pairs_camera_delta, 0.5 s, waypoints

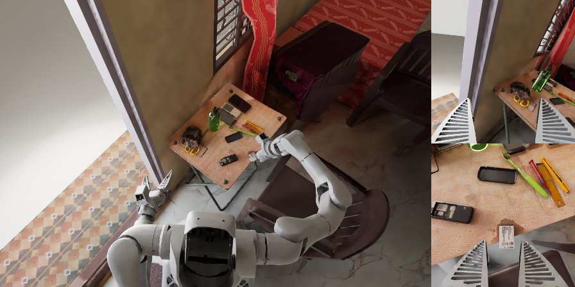R 227 73 1438, -21 21 95, 84 -45 29, 62. L -266 147 1210, 4 -62 78, 96 -19 -20, 119. Camera 1322, 3 -50 -86

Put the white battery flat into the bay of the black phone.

R: position x=-1 y=-6 z=+2 rotation rx=-0.1 ry=+0.1 rz=-0.7 grip=-1
